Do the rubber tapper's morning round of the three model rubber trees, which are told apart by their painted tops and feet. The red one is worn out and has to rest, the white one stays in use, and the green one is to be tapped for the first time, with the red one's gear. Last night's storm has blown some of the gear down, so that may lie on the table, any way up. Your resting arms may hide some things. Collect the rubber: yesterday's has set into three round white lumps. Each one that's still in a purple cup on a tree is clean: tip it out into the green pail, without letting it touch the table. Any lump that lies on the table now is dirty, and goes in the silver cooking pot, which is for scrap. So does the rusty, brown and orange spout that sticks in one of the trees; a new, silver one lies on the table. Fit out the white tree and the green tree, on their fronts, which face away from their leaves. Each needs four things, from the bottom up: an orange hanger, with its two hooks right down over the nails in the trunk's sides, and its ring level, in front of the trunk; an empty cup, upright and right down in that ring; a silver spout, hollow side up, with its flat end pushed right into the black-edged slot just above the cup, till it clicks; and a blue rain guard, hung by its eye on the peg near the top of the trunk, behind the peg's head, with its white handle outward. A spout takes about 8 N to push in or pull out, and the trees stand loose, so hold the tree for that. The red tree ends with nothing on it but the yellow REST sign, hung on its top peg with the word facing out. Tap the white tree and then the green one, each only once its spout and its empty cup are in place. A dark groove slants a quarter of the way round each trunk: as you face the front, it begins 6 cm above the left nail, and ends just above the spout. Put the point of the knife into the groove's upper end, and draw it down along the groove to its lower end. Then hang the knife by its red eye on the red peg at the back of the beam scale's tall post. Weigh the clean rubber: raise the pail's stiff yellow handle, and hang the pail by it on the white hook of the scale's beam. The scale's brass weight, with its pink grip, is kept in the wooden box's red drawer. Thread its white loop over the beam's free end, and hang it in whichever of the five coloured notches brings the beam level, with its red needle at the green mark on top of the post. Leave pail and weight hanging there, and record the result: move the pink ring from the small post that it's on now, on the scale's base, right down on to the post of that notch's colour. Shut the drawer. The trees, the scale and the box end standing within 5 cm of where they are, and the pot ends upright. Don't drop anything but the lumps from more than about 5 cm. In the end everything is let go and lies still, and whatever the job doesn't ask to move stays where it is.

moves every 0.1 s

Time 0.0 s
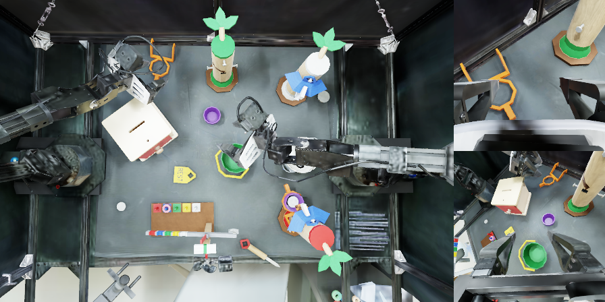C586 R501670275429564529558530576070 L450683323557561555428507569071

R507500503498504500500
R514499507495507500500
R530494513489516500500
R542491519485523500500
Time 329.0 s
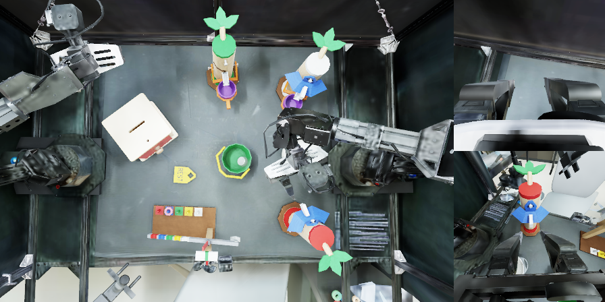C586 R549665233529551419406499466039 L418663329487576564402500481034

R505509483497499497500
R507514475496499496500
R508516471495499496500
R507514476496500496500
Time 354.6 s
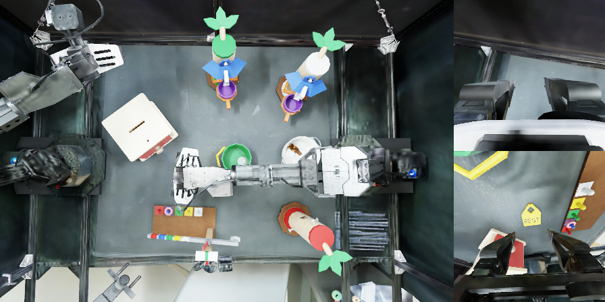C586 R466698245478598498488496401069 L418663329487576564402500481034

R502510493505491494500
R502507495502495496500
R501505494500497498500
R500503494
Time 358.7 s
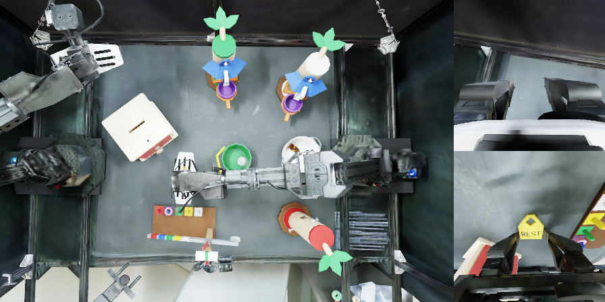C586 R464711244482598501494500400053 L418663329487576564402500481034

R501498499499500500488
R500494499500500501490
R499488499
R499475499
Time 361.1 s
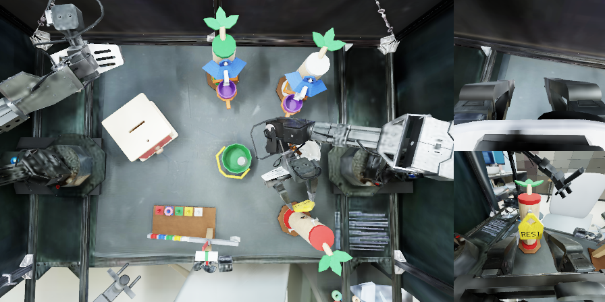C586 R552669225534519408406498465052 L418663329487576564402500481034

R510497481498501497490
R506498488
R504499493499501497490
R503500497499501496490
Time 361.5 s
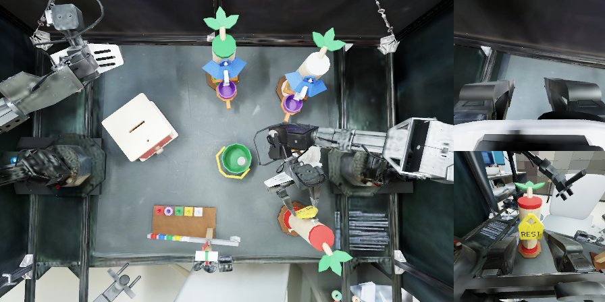C586 R553668221533519408406497465052 L418663329487576564402500481034

R503500497499501496490
R504500497499500496490
R504500497498500497490
R504500496498500497490
R504500497499500496490
R504500497498500497490
R504500497499501497490
R504500497498501497490
R503500497498500497490
R503500497498500497490
R504500497498500497490
R503500497498500497490
R504500497499500496490
R503500497498501496490
R504500498498500497490
R504500498498500497490
R503500497498500497490
R503500498498501497490
R503500498498501497490
R503500497498500497490
R504500497498500496490
R503500497498500497490
R503500495499499497490
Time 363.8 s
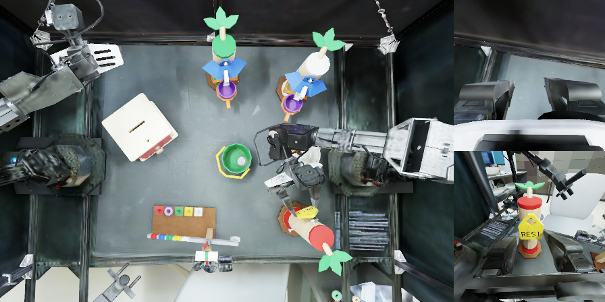C586 R553668221534519408406498465052 L418663329487576564402500481034

R504500492499498497490
R505500488499497496490
R506499486499496496490
R506499487500497496490
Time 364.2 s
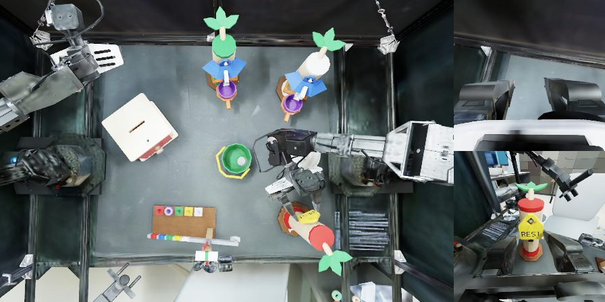C586 R554668218538519410408499461052 L418663329487576564402500481034

R505499488500497496490
R503499493500498497490
R502499496
R501499498
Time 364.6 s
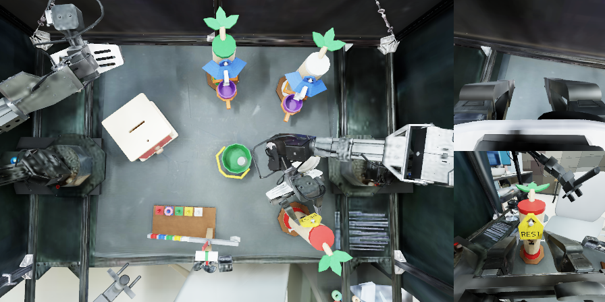C586 R555668216541520411409500458052 L418663329487576564402500481034

R501499498
R501499498
R500499498
R501500498
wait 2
R501504500501500500490
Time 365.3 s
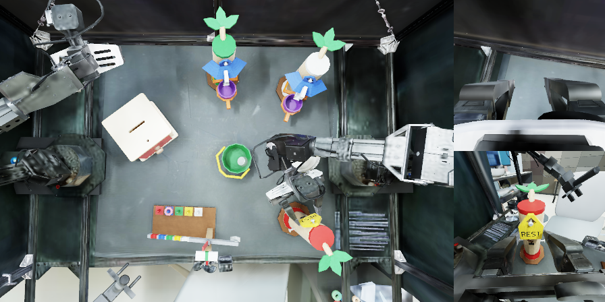C586 R555668216541520411409501459052 L418663329487576564402500481034

R501507500502500501490
R501507501
R501504500
R502502500
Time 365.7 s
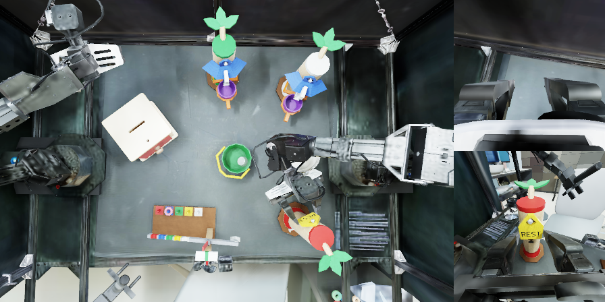C586 R555669216540522411409500459052 L418663329487576564402500481034

hold
R502501500
R502501500
R502501500
R502501500
R502501500
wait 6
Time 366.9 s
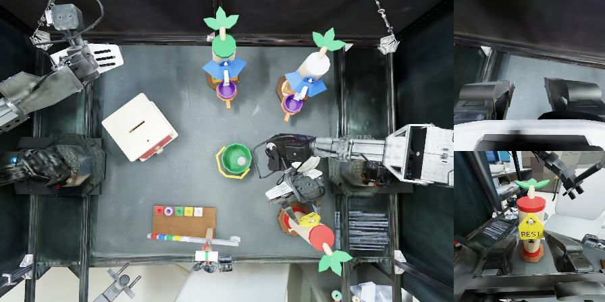C586 R555669216540522411409500459052 L418663329487576564402500481034

R500501500500500499518
R500501500500501499518
R499501500500501500513
hold
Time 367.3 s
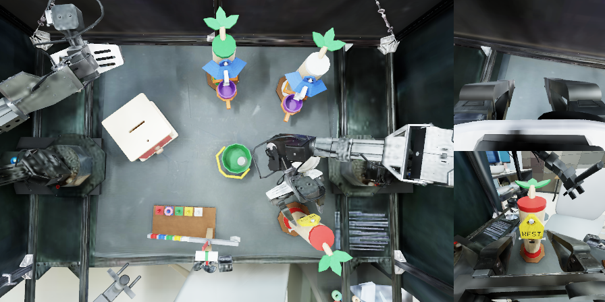C586 R556670216541521411409501459069 L418663329487576564402500481034

R497501503
R495501505
R491498515
R486495526
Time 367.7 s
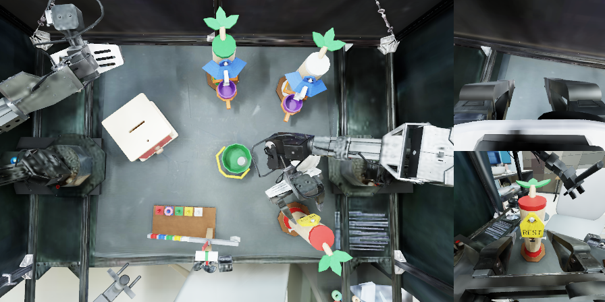C586 R555669218541521411409501458069 L418663329487576564402500481034

R483494528502502500500
R485496524504502499500
R485499515513502494500
R484502509520503490500
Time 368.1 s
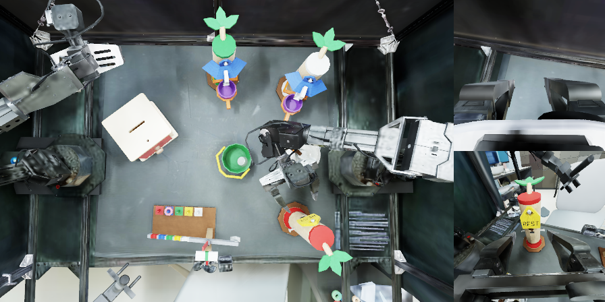C586 R551669225541526413409511461069 L418663329487576564402500481034

R480505507529506487500
R476508508535509484500
R472509509538513485500
R470510509539515486500
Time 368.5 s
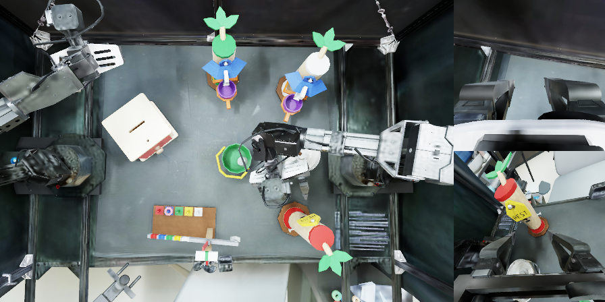C586 R544674229541551424413546484069 L418663329487576564402500481034

R469510509538517488460
R468512509538519489460
R467512510538521491467
R466511510538522493487
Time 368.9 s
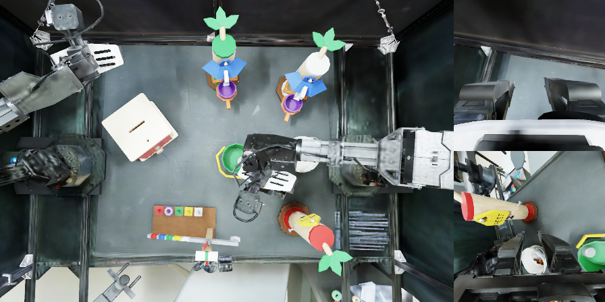C586 R535679232537576446425558531026 L418663329487576564402500481034

R465510509538523497500
R465510509538523499500
R465510510538524503500
R464508510537525505500
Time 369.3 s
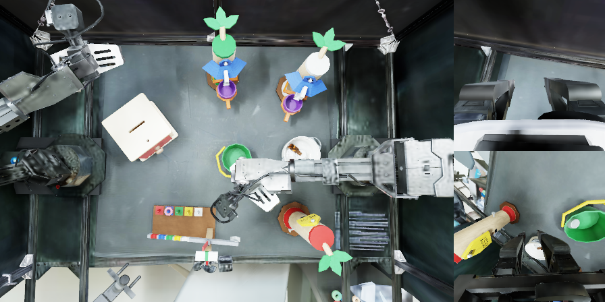C586 R526683236530593478445536575024 L418663329487576564402500481034

R464508509536525508500
R464508509536525511500
R464508509536524514500
R465507508536523516500
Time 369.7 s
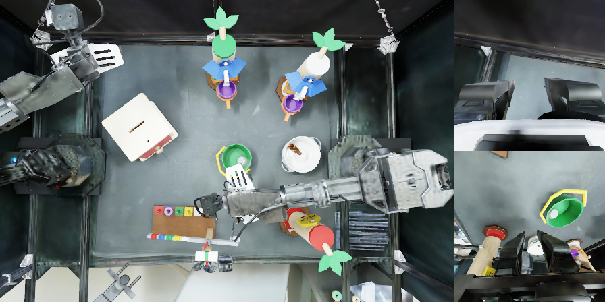C586 R518688239521597514473492596024 L418663329487576564402500481034

R467506506534521518500
R469505504532519519500
R474502502526515519500
R479501499522510517500
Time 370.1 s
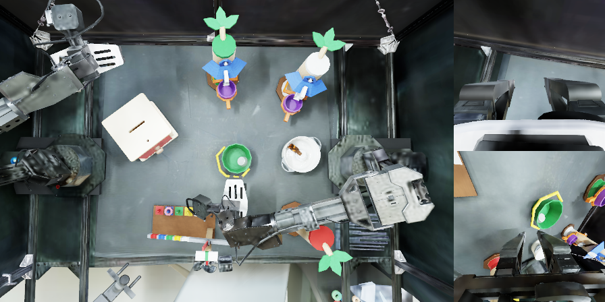C586 R511691239511588546500454589024 L418663329487576564402500481034

R484498499515506513500
R488496499510504510500
R489494500505502508500
R490493500502501506500
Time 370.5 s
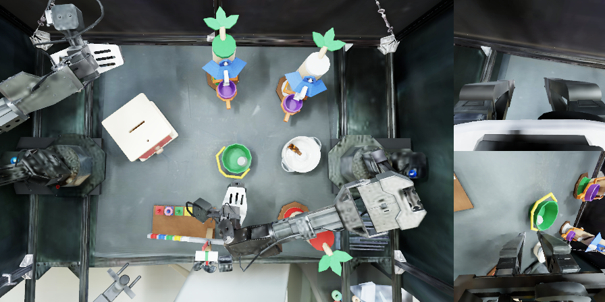C586 R510693239507583556507444582024 L418663329487576564402500481034

R491493500500500505500
R491493500500500505500
R491493499500500504500
R492493499500500504500
R492493500500500504500
R491493500500500505500
R491492500500500505500
R491492499499500505500
R491492499499500505500
R491492499499500504500
R491491500499500505500
R491492500500500505500
R491492500500500505500
R491491499500500505500
R492493499499500504500
R491492500499500505500
R491492499499500504500
R492492499500500504500
R491491499500500505500
R491492499500500505500
R491493500499500505500
R491492499499500505500
R491492500500500505500
R491491499500500505500
R492492499500500504500
R490495506499501506500
R488497513499501508500
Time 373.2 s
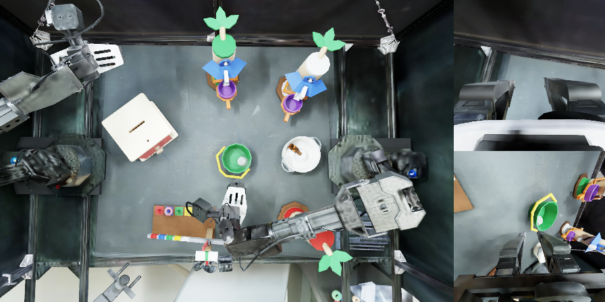C586 R510693239507582556507443582024 L418663329487576564402500481034

R489507516499501507500
R491513520500501505500
R493511516500501504500
R495509512501500503500
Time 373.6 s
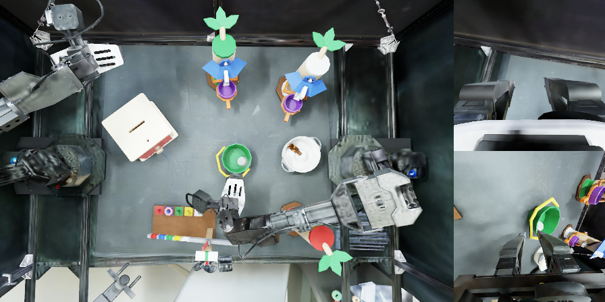C586 R509699244505583556508444582024 L418663329487576564402500481034

R494503508500500504500
R493499505500501504500
R494497505500501503500
R494495504500501503500
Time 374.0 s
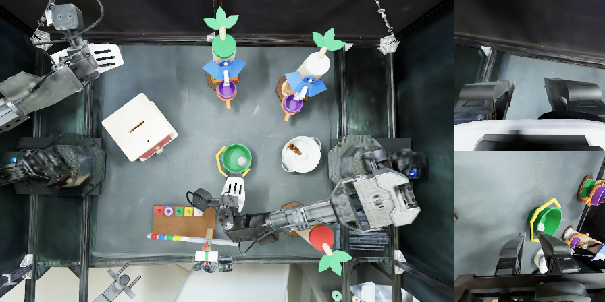C586 R509700245505583556508444582024 L418663329487576564402500481034

R494495504500501503500
R493495503500501504500
R494496503500501503500
R493495503500501504500
R493495503500501504500
R493494503500500504500
R494494503500501503500
R493494503500501503500
R493495504500501504500
R493495503500500504500
R493495503500500504500
R493495503500501504500
R493495503500501504500
R494495503500501503500
R494495503500501503500
R493495503500501503500
R493495502500501504500
R493495503500500504500
R493495502500501504500
R494495503500501503500
R493495503500500503500
R491493501501500505500
R489491498502498506500
R491492497502498505500
R492493497501499505500
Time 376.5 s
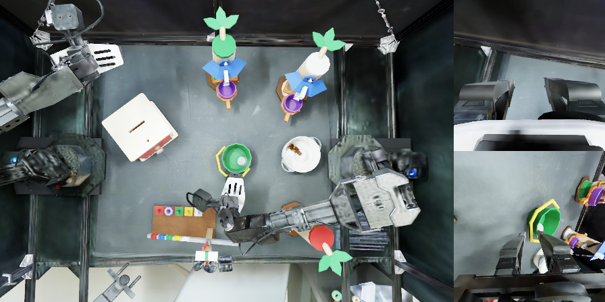C586 R509700245504582558508442581024 L418663329487576564402500481034

R492494498500500505500
R492494499499500505500
R493493500500500504500
R493493500500500504500
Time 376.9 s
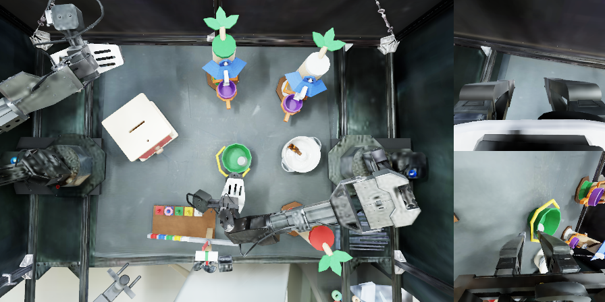C586 R509700245503582558509442581024 L418663329487576564402500481034

R493494501500500504500
R493493500500500504500
R493494501500500504500
R493494500500500504500
R493494501500500504500
R493493500500500504500
R494494500500500504500
R493494501500500504500
R493493500500500504500
R494494500500500504500
R493494501500500504500
R493493500500500504500
R494493500500500503500
R493493500500500504500
R493493500500500504500
R492493500500500504500
R492494500500500504500
R492493500500500504500
R493494500500500504500
R493494500500500504475
R493493500499500504475
R493494500499500503489
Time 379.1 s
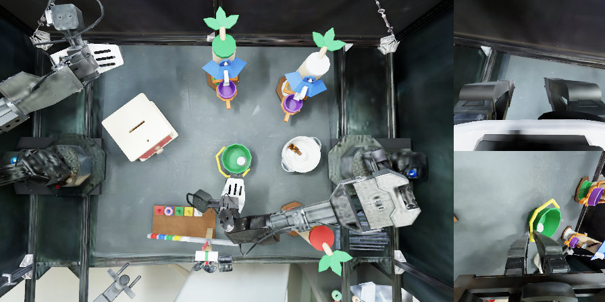C586 R509700245503582558509442581006 L418663329487576564402500481034

R494494500499500503494
R493491501499500505494
R492488502498501506494
R493487503493501510494
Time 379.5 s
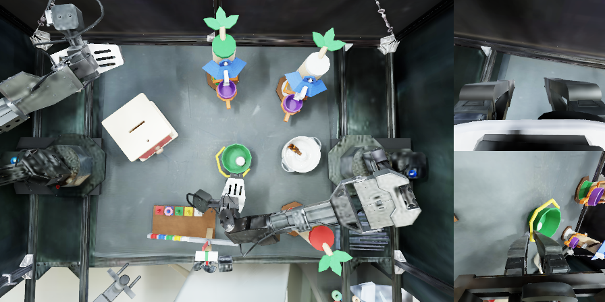C586 R509700245503582557509443582006 L418663329487576564402500481034

R493483502488501514494
R492480502483501520494
R493478503480501523494
R494477504478501524494
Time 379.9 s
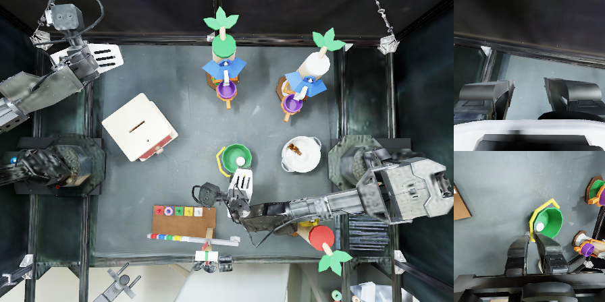C586 R509697245487591539518463591006 L418663329487576564402500481034

R495478505478501524494
R496479506478500525494
R497479507478500525494
R497481509479501524494
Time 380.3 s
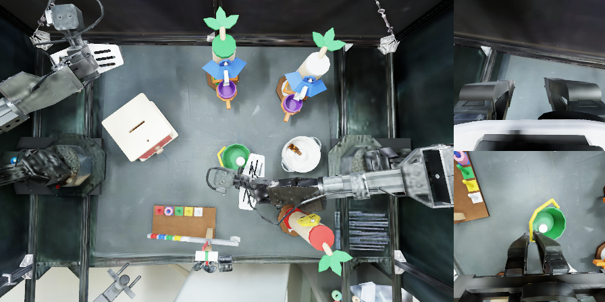C586 R511693247464592514523494597006 L418663329487576564402500481034

R497481510480502523494
R497484510483502520494
R497485510485503518494
R497488509489503514494
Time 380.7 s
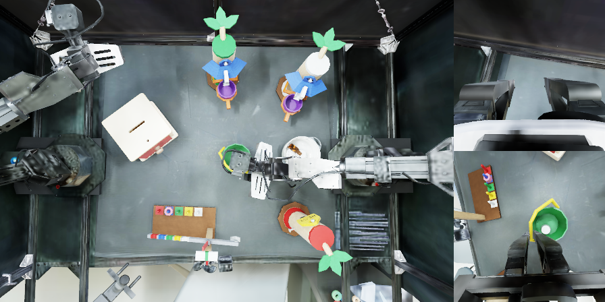C586 R512691248448585495520518596006 L418663329487576564402500481034

R496489509490504512494
R497490508492504511494
R497491510492505510494
R497492508493504508494
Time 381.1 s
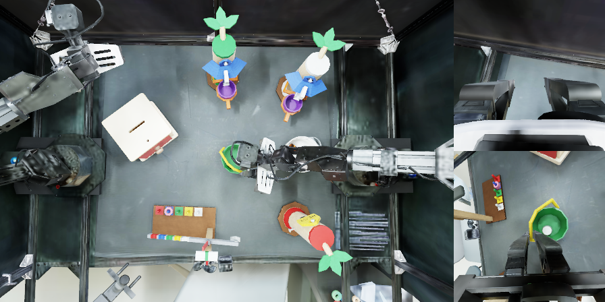C586 R513691249440579487518529594006 L418663329487576564402500481034

R498492509493504507494
R498493509493504508494
R499493509493504508494
R499495509492504507494
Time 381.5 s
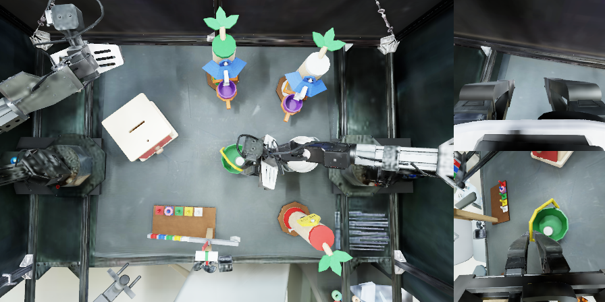C586 R513690250434573481515538591006 L418663329487576564402500481034

R500496509491504507494
R501497510490504509494
R502499511488504510494
R504499511484504512494
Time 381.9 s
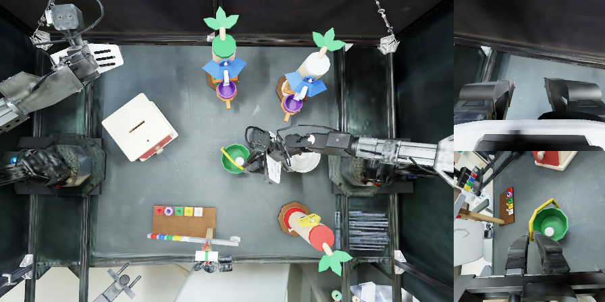C586 R515690251427562472510550586006 L418663329487576564402500481034

R505498513482504514494
R504497511486503511494
R503495509490503507494
R498482504496501504494
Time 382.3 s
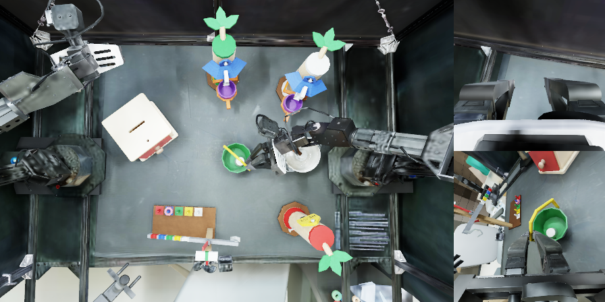C586 R516688253420548465506564576006 L418663329487576564402500481034

R494470502500500503494
R494470501502500502494
R494473503504500502494
R495483503503500502494
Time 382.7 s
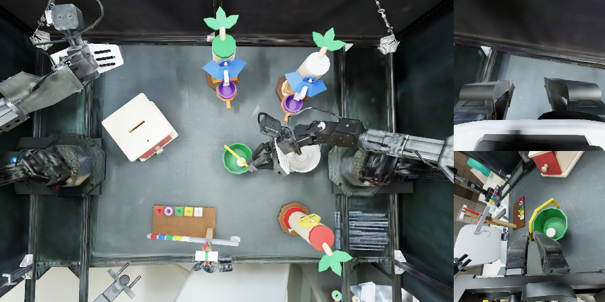C586 R517682253420549465506565576006 L418663329487576564402500481034

R494487503503500503494
R494491504502500502494
R494491503
R494491504
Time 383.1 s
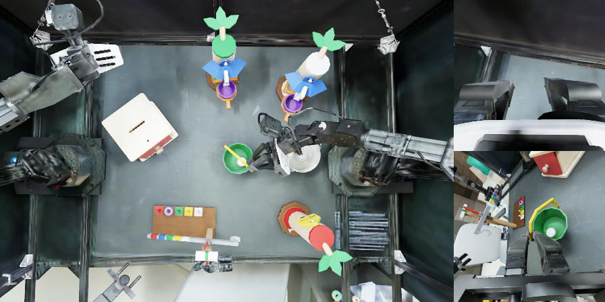C586 R517682253420549465506564577006 L418663329487576564402500481034

R493491504501501503494
R493490504501501503494
R493491504501501503494
R494492504502500503494
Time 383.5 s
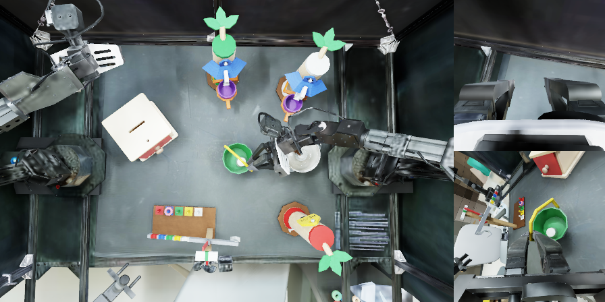C586 R516681253420549465506564576006 L418663329487576564402500481034

R494492504502500503494
R494491503
R494492504
R494492504
R494492504
R494492503
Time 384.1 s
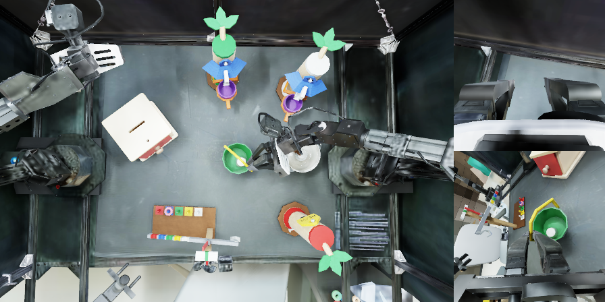C586 R516681253420549465506564577006 L418663329487576564402500481034

R494493504
R495493503
R496494503
R496494503
R496494503
R496494503
R496494503
R495493503
R496495503
R496494503
R496496499502497501494
R497499496503493501494
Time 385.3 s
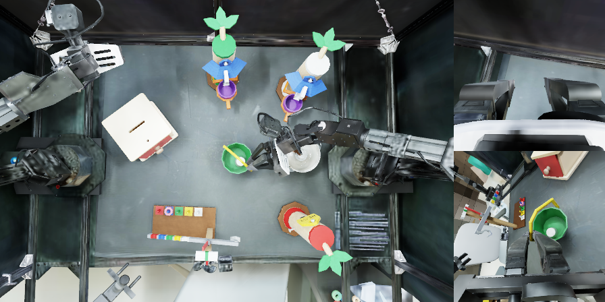C586 R516681253421549464503563578006 L418663329487576564402500481034

R498500486505484501494
R499501477507476500494
R502500468508466501494
R505501463508460500494
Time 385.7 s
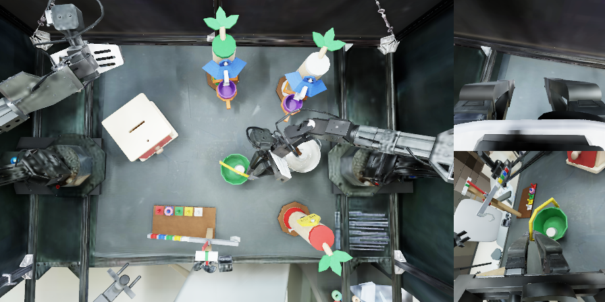C586 R517682244435552444478557579006 L418663329487576564402500481034

R508500461506457500494
R509498461505457499494
R511497462503457498494
R513497462502456497494
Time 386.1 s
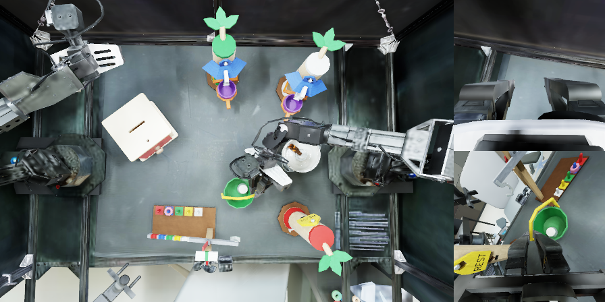C586 R521682230474557422441554559006 L418663329487576564402500481034

R513495463500456496494
R513493464500457495494
R508488465498459494494
R505484466497460494494
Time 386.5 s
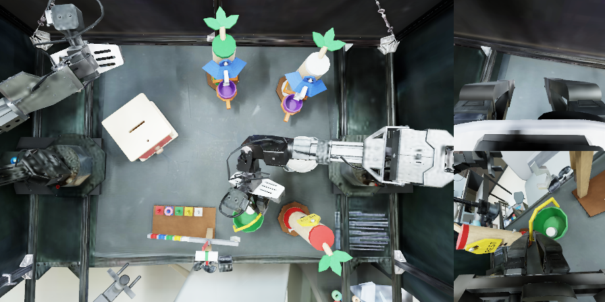C586 R525680217522555419423561521006 L418663329487576564402500481034

R497481474497468496494
R491480479496474498494
R487483488497482500494
R487485493497487500494
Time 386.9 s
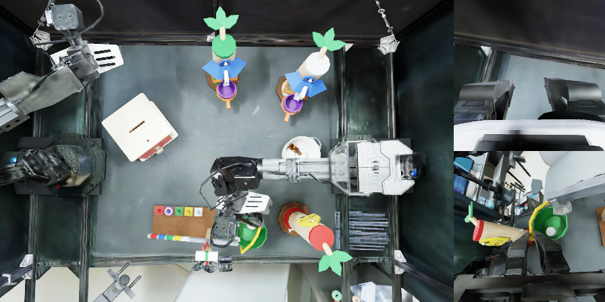C586 R523675210548550428424564494006 L418663329487576564402500481034

R490490496498492500494
R494493497498495500494
R496495497
R497495498
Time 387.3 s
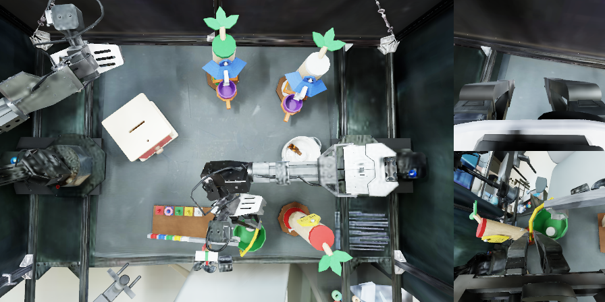C586 R522675210553548431425566489006 L418663329487576564402500481034

R496495498
R497494498
R498495499
R498496499
R498496499
R498496498
R499496498
R498496499
R498496498
R499496498
R498496499
R498496499
R498496499
R498496499
R498496499
R499496498
R498496498
R498496498
R499496499
R498496498
R498496499
R498496499
R498496499
R495496499
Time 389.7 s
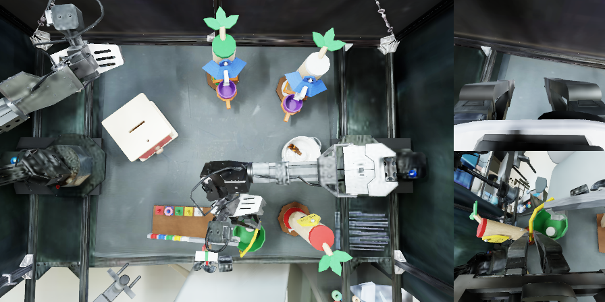C586 R521674210553549431425565488006 L418663329487576564402500481034

R492497501
R490497502
R489497503
R490498502500501500494
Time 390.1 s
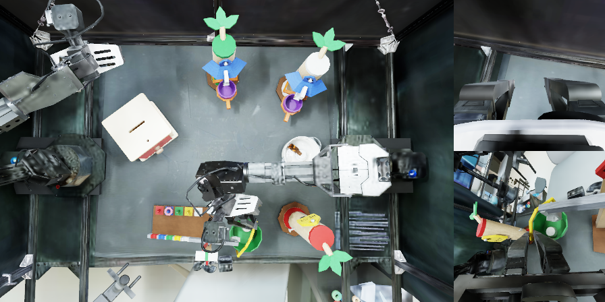C586 R519674210553549431425565488006 L418663329487576564402500481034

R492500501500500499494
R494500501
R496498501
R497497500
